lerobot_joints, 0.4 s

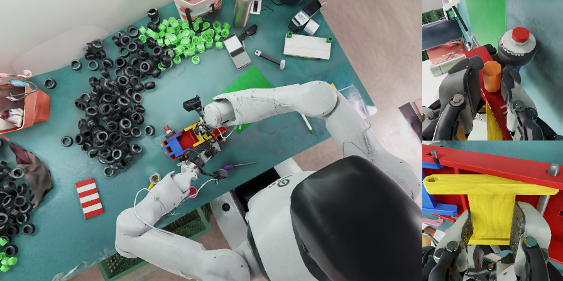R joints 0 -92 -30 -64 70 33 25, 396 130 102, -2 41 -91, 1 -91 -41, 40. L joints 10 -47 51 -93 130 36 -8, 317 95 80, 27 -86 -43, -2 44 -90, 18. Camera 296 130 1265, 4 -2 -100, -48 -88 0
{"right_j1.pos": -0.1, "right_j2.pos": -91.7, "right_j3.pos": -30.1, "right_j4.pos": -63.9, "right_j5.pos": 69.8, "right_j6.pos": 32.9, "right_j7.pos": 25.5, "right_grip.pos": 33, "left_j1.pos": 10.4, "left_j2.pos": -46.9, "left_j3.pos": 51.2, "left_j4.pos": -92.5, "left_j5.pos": 130.5, "left_j6.pos": 35.8, "left_j7.pos": -7.8, "left_grip.pos": 15}

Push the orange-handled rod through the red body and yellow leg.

{"right_j1.pos": -0.1, "right_j2.pos": -91.7, "right_j3.pos": -30.1, "right_j4.pos": -63.9, "right_j5.pos": 69.8, "right_j6.pos": 32.9, "right_j7.pos": 25.5, "right_grip.pos": 0, "left_j1.pos": 10.2, "left_j2.pos": -46.9, "left_j3.pos": 50.9, "left_j4.pos": -92.5, "left_j5.pos": 129.9, "left_j6.pos": 35.6, "left_j7.pos": -8.0, "left_grip.pos": 24}
